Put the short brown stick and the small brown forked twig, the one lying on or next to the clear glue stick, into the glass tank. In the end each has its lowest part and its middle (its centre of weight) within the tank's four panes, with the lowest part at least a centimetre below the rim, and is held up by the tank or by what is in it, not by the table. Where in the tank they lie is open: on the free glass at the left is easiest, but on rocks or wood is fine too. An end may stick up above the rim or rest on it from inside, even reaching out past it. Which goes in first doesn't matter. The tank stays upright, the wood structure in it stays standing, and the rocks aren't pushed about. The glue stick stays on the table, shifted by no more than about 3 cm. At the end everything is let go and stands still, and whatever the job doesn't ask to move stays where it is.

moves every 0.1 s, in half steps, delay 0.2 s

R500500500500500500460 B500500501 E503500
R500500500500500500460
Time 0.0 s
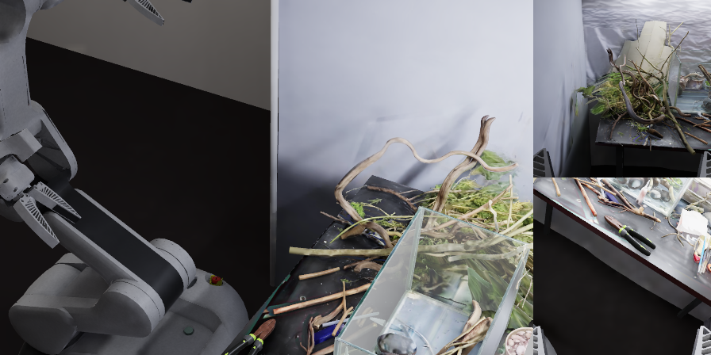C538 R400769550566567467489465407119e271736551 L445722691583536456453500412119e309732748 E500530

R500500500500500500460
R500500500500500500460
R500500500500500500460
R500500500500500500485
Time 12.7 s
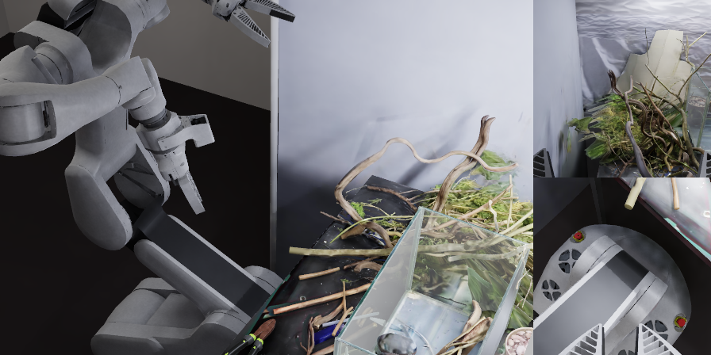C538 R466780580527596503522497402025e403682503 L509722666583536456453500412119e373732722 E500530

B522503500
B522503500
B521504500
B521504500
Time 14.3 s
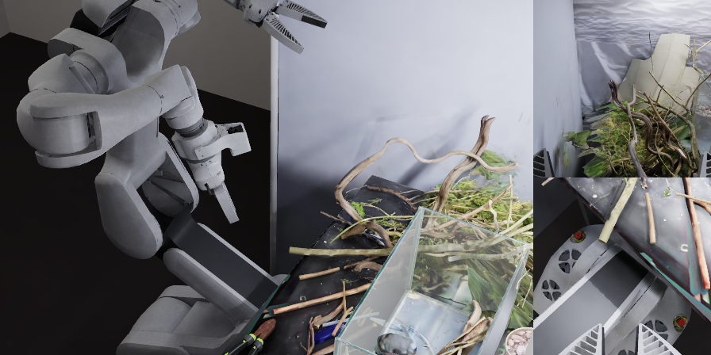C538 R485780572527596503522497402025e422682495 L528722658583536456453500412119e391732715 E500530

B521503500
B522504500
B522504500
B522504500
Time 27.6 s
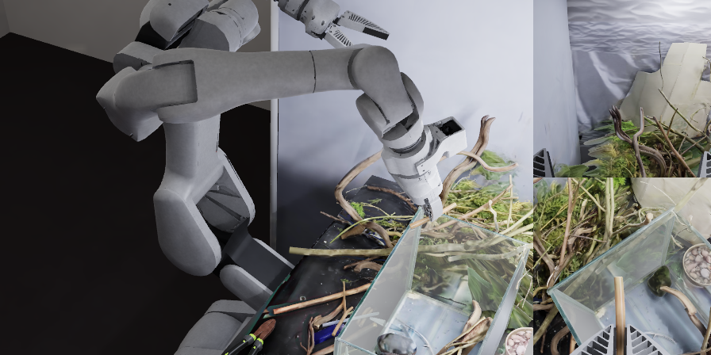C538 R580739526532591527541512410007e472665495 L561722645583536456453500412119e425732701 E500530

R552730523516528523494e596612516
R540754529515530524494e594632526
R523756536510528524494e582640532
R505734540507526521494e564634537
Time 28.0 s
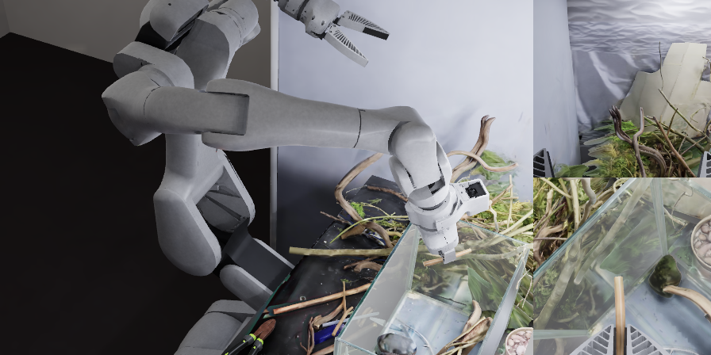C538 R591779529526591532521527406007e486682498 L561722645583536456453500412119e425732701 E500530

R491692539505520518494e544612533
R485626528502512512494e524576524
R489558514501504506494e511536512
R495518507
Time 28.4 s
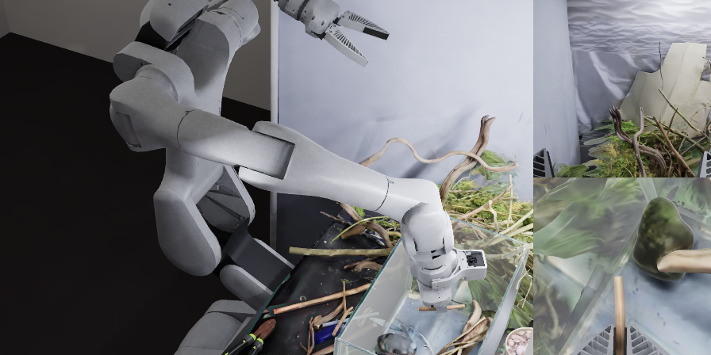C538 R592815534520593531503531405007e496701503 L561722645583536456453500412119e425732701 E500530

R500506504
R496506502
R496506502
R496506500
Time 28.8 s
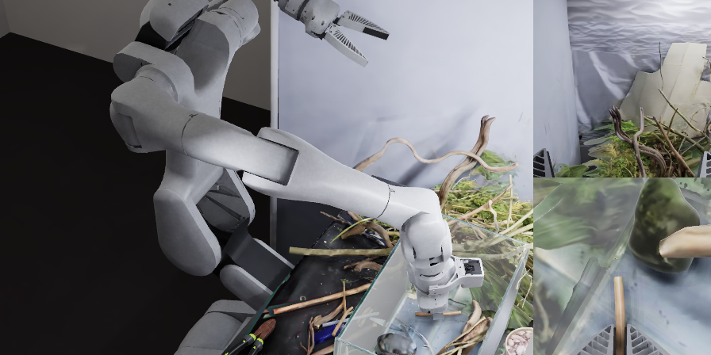C538 R592817534520593531503531405007e497704504 L561722645583536456453500412119e425732701 E500530

R494506501
R494508501
R496506500
R496506500
R496506500
R497506499
R497506499
R496506500
R494508501
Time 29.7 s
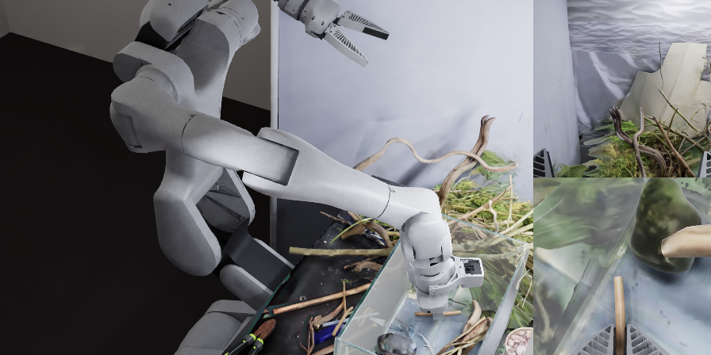C538 R592817534520593531503531405007e497704504 L561722645583536456453500412119e425732701 E500530

R494508501
R496506500
R496506500
R496506500
R494508501
R494508501
R494506501
R494506501
R496506500
R497506499
R497506499
R496506500
R494508501501500502514
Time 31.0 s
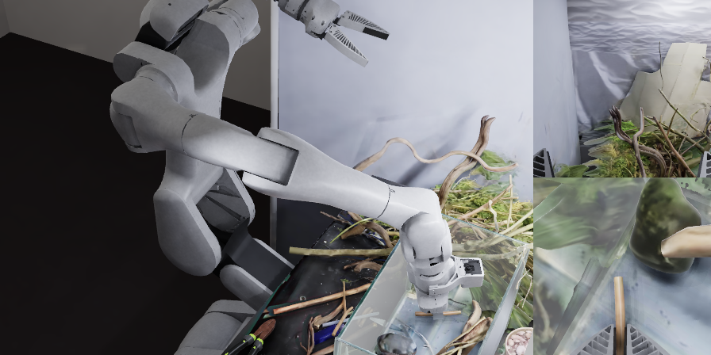C538 R592817534520593531503531405007e497704504 L561722645583536456453500412119e425732701 E500530

R494508501501500502512
R494508501499500503511
R493508499
R491508500
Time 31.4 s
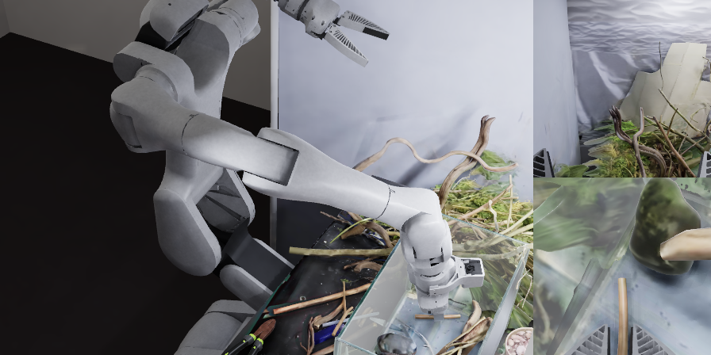C538 R593816535521593531503532405017e497704504 L561722645583536456453500412119e425732701 E500530

R489508501
R489508501
R491508500
R486464487497494499500
R482422473494488496500
R487394457489486492500
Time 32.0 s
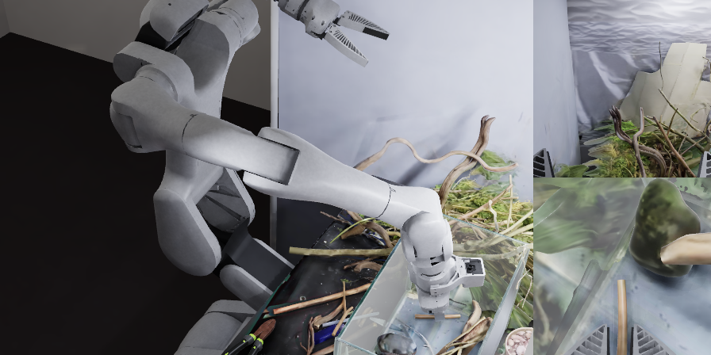C538 R592815535520593532504531405017e496701504 L561722645583536456453500412119e425732701 E500530

R489390456489486492500
R486390460491484491500
R484390461491484491500
R481388467490484489500
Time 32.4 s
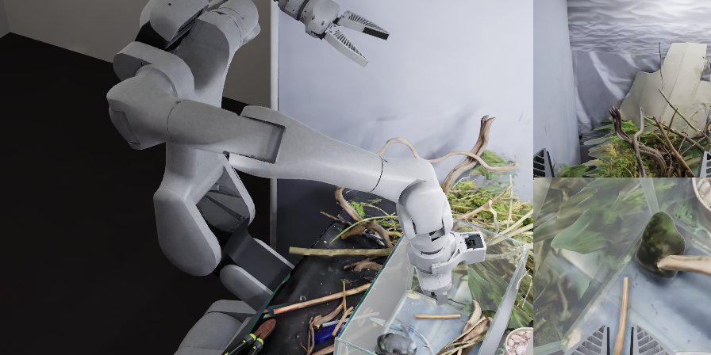C538 R590793529523593528516525405017e490687499 L561722645583536456453500412119e425732701 E500530

R477388473489482488500
R469390484488478486500
R462390492487474484500
R450400508489472483500
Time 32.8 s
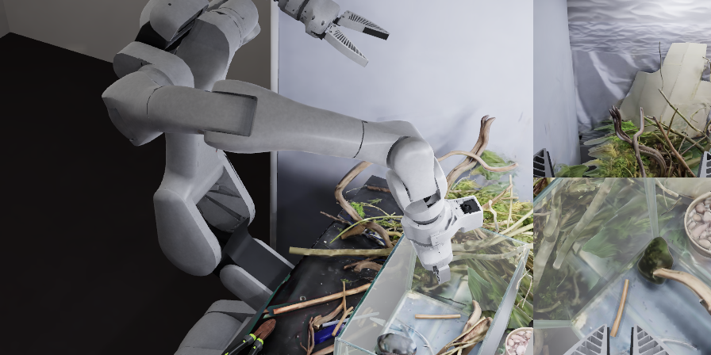C538 R585772525526593525531517406017e480674496 L561722645583536456453500412119e425732701 E500530

R438412519489470483500
R426424527490468485500
R421432530490468485500
R420436532488468486500
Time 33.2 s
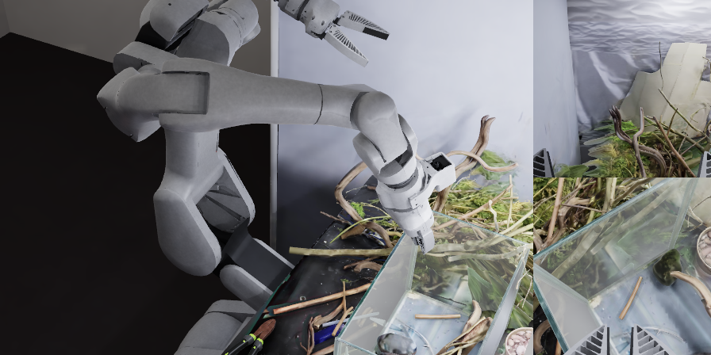C538 R572755530531592525552506415017e464664492 L561722645583536456453500412119e425732701 E500530

R420436532488468486500
R420438532490468485500
R420438532490470485500
R421436534490470485500
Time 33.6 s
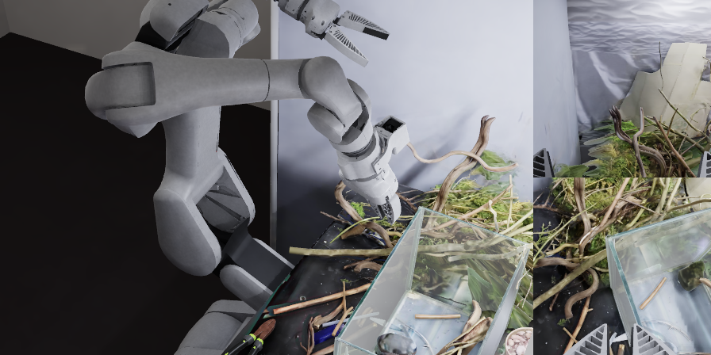C538 R555743538533591526570495429017e446660490 L561722645583536456453500412119e425732701 E500530

R422436531490468485500
R455462517493482490500
R488484504497494495500
R500498496
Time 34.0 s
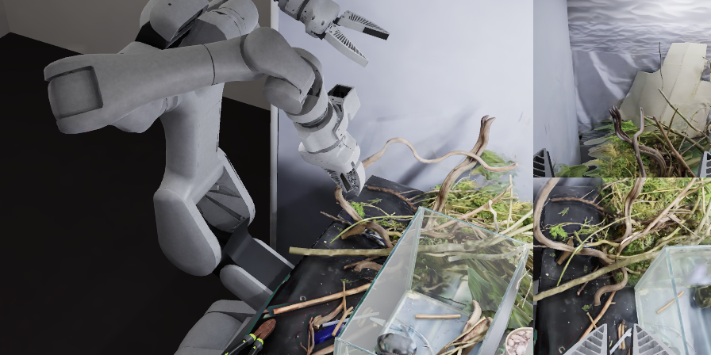C538 R540732546536589527581485444017e433661489 L561722645583536456453500412119e425732701 E500530

R500500496
R502502495
R502502495
hold
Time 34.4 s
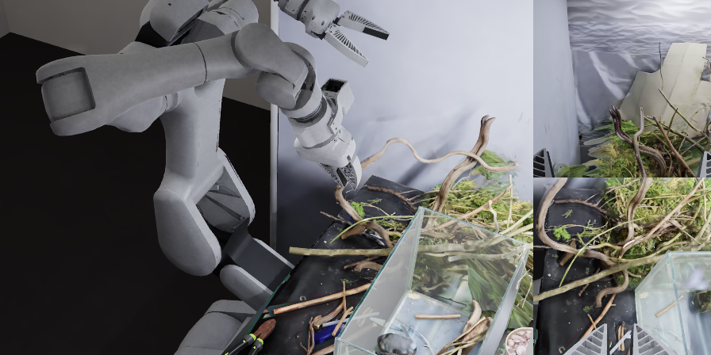C538 R540732545536589527581484444017e431662489 L561722645583536456453500412119e425732701 E500530

hold
R505518493496502502500e510496502
R519564484493502508500e536488504
R527628473489502517500e573480507
R526686467483500524500e610482513
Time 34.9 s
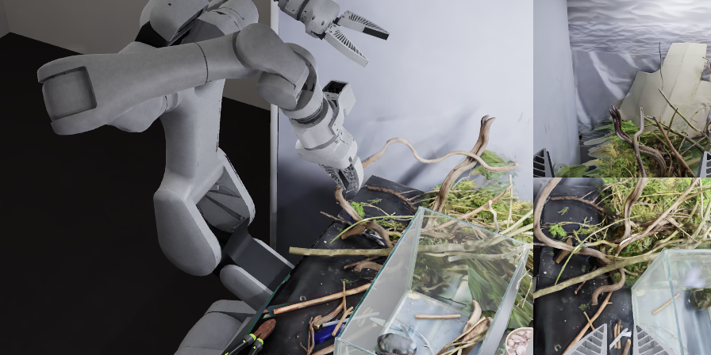C538 R542736543536590524581483444017e436661489 L561722645583536456453500412119e425732701 E500530

R512726471481496528500e640494518
R493746481482492530500e655514526
R472744494482488527500e656536532
R458720506484484522500e642550535
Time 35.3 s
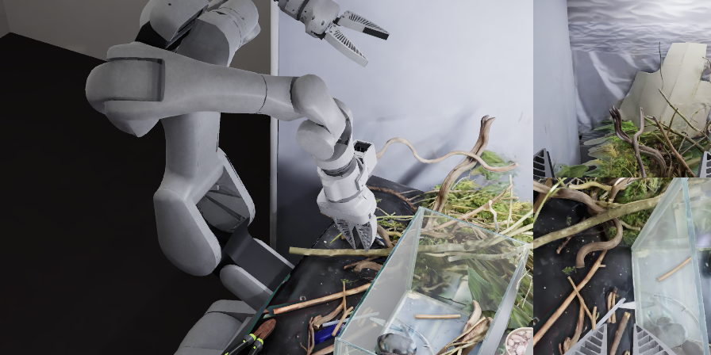C538 R547777536521597512584488447017e457660493 L561722645583536456453500412119e425732701 E500530

R455674517489484517500e611554533
R466610517493490513500e573540523
R480550510499496507500e532522510
R491516505
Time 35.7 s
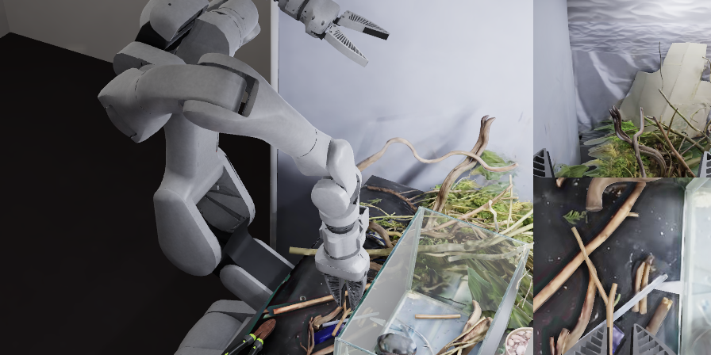C538 R541811538510599504589493456017e477666497 L561722645583536456453500412119e425732701 E500530

R496506502
R498504501
R498504501
R498504501
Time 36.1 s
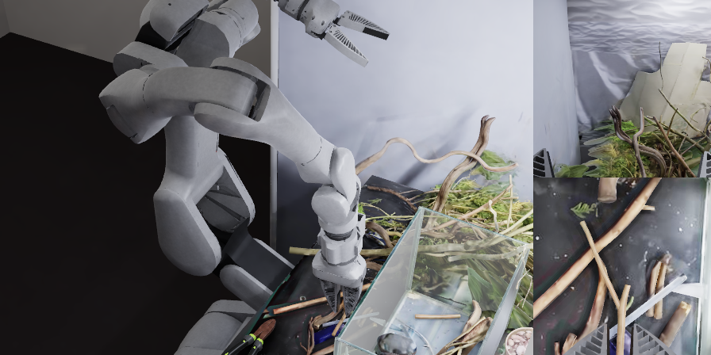C538 R540813538509600505590494456017e480668498 L561722645583536456453500412119e425732701 E500530

R498504501
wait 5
R500502500
R500504500
R502506499501500502500
R502506499
R502506499500500504500
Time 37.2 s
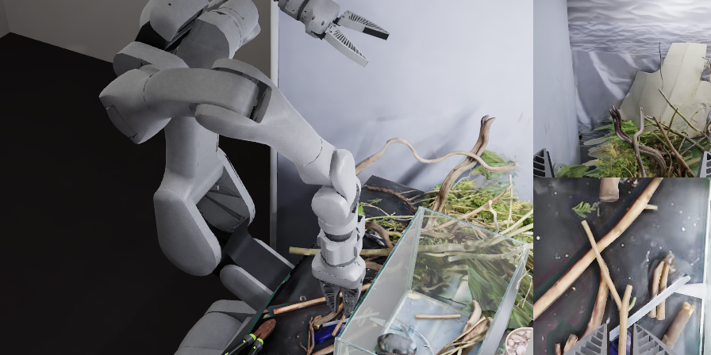C538 R540814538508600505590495456017e481669499 L561722645583536456453500412119e425732701 E500530

R500506500
R503504501502500504500
R502502504
R504504503
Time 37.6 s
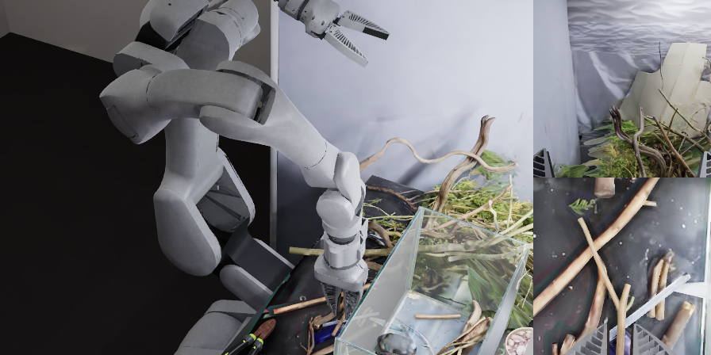C538 R540815538505600506590498456017e482670499 L561722645583536456453500412119e425732701 E500530

R502504504
R502504504
R504504503501500502500
R504506503
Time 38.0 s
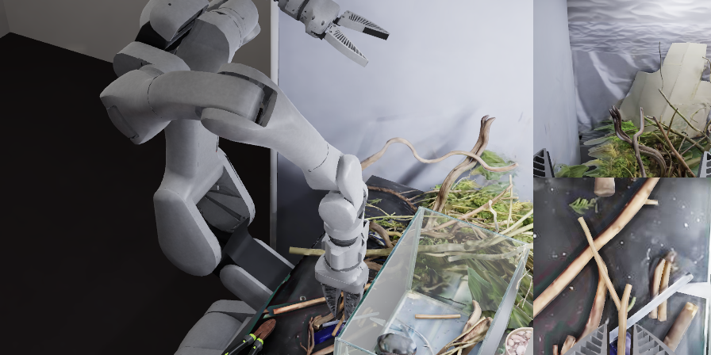C538 R540816538505600506590498456017e482671499 L561722645583536456453500412119e425732701 E500530

R504504503
R503504505
R505504504
R503504505
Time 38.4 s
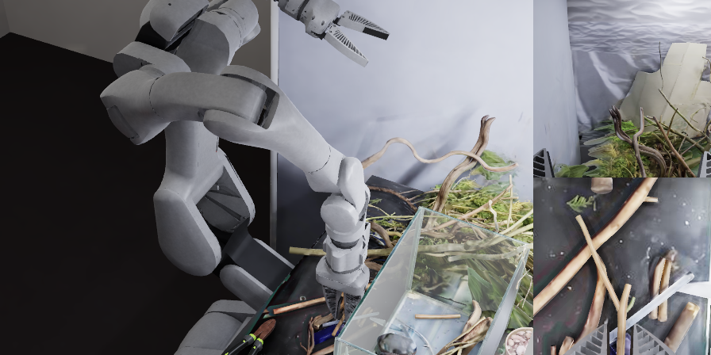C538 R540817538504600506589499455017e483672499 L561722645583536456453500412119e425732701 E500530

R505504504
R505502504
R505502504
R505502504
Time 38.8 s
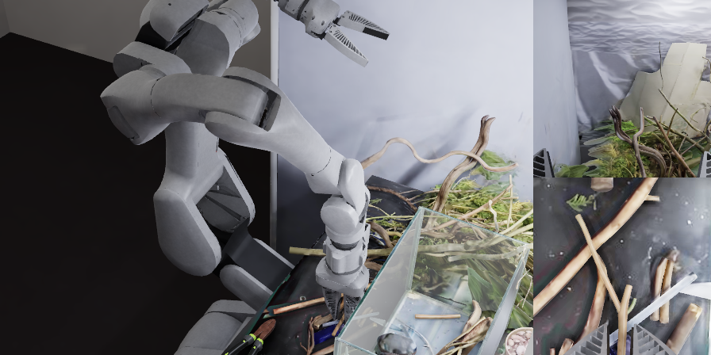C538 R540818538504600506589499455017e484673499 L561722645583536456453500412119e425732701 E500530

R505502504
R505500504
R505500504
R505502504
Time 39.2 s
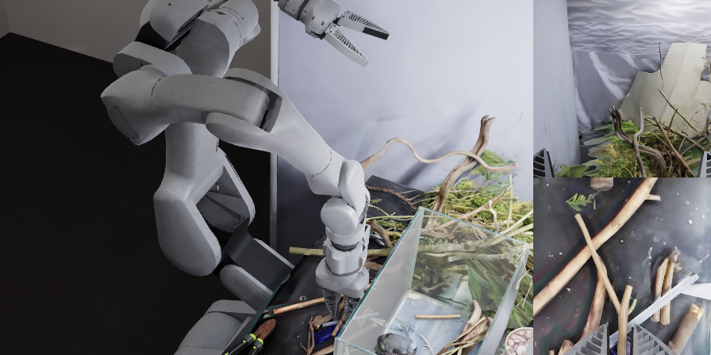C538 R540819538504600506589499455017e484673499 L561722645583536456453500412119e425732701 E500530

R505502504
R505502504
R505502504
R500500500
hold
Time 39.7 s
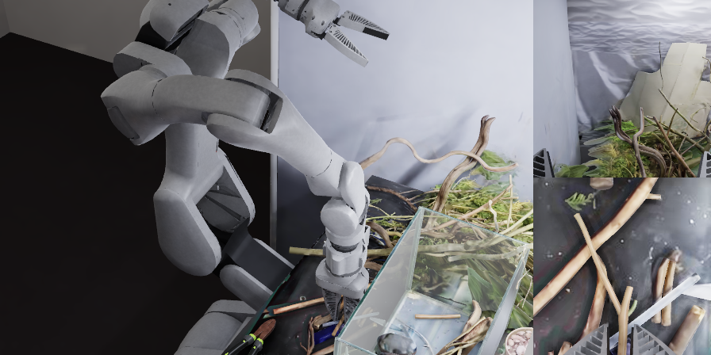C538 R540820538504600506589499455017e484673499 L561722645583536456453500412119e425732701 E500530

hold
R500496500
R500494500
R500492500
R501494497
R501496497
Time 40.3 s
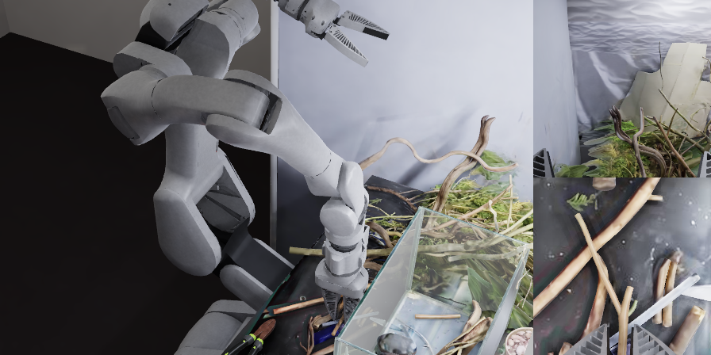C538 R540819538504600506590499456017e484673499 L561722645583536456453500412119e425732701 E500530

hold
R502496499
R502496499500500500483
R502498499500500500483
R502498499500500500495
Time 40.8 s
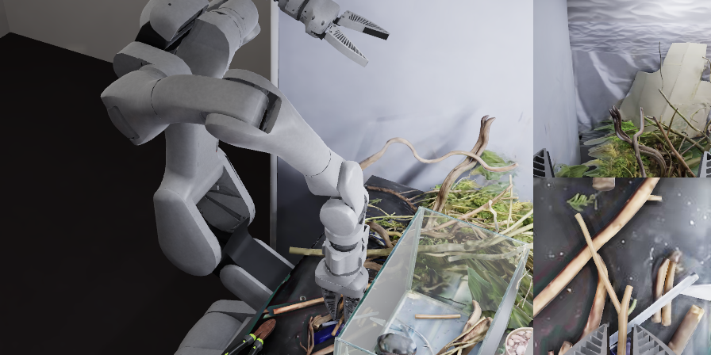C538 R540819538504600507590499456006e484673499 L561722645583536456453500412119e425732701 E500530

R502498499500500500495
R502498499500500500495
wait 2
R502468499
R501438497498500496495
R499404498495502491495
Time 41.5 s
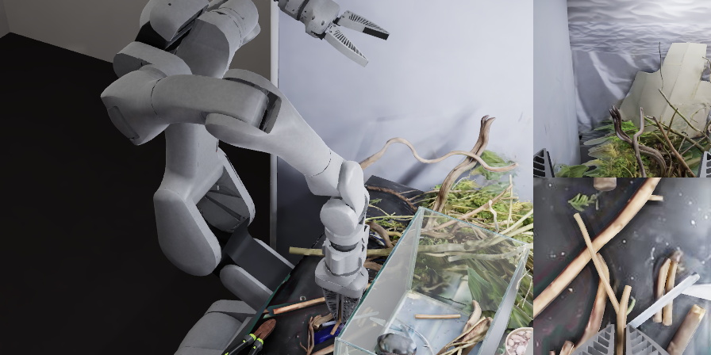C538 R540817538503600507590500456006e482670499 L561722645583536456453500412119e425732701 E500530

R496384500496506488495
R500372504502514486495
R502372508508522485495
R504376512512528485495
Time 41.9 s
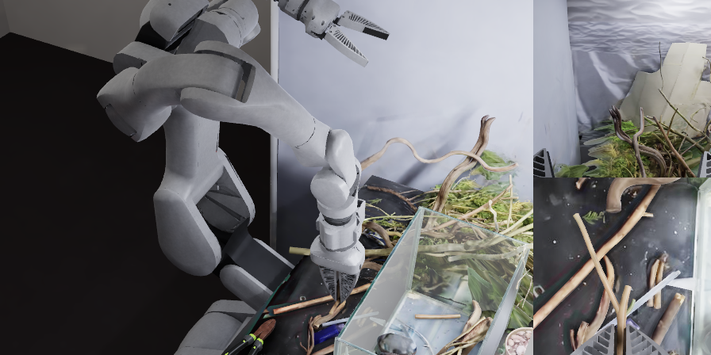C538 R538797538510599506587494452006e471659499 L561722645583536456453500412119e425732701 E500530

R502382512515532486495
R512386501513534486495
R527386491511536487495
R552398473508534489495
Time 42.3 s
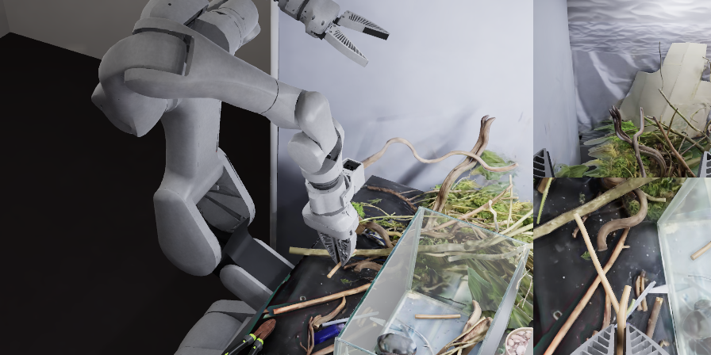C538 R540773541521597513575492434006e454650498 L561722645583536456453500412119e425732701 E500530

R571408459503532492495
R581420456500530496495
R584430452496528497495
R584438452496526497495
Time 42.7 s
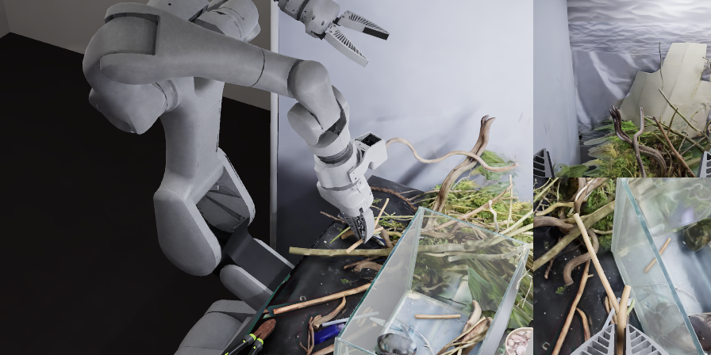C538 R553754533530595510557491418006e451646501 L561722645583536456453500412119e425732701 E500530

R582442453497526499495
R583442455497528499495
R584442457497528499495
R547470478498516501495
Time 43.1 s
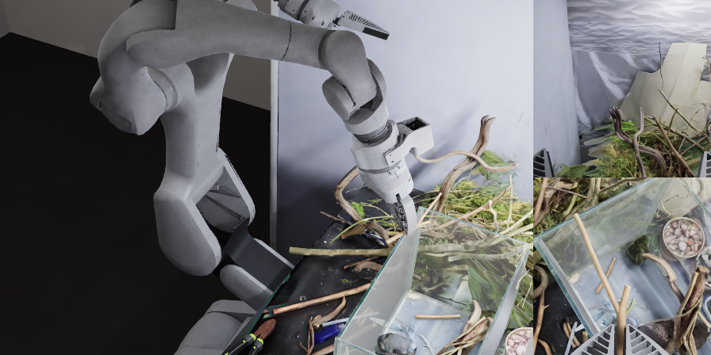C538 R571740521534594502540488409006e459643508 L561722645583536456453500412119e425732701 E500530

R511498499
R494508510
R496504509
R495504507
